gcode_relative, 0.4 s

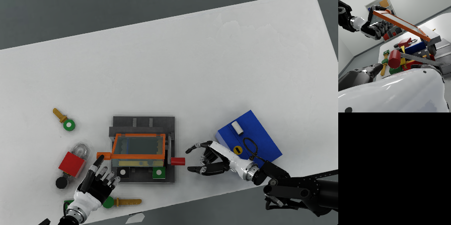R 320 -78 93, 12 99 -8, 89 -14 -44, 47, tips -18 111 203, -18 180 219, -32 110 174, -53 115 167, -72 125 156. L 375 144 183, 84 -46 28, 26 -12 -96, 20, tips 30 115 189, 33 172 200, 39 126 148, 60 131 142, 81 134 135. Camera 170 16 1276, 25 -6 -97, -24 -97 0

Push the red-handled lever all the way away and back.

T1 G91 G1 X0.0 Y0.0 Z0.0 A0.0 B0.1 C-0.1 S53.4
T2 G91 G1 X45.9 Y-11.8 Z20.0 A-0.3 B-0.5 C0.4 S0.0
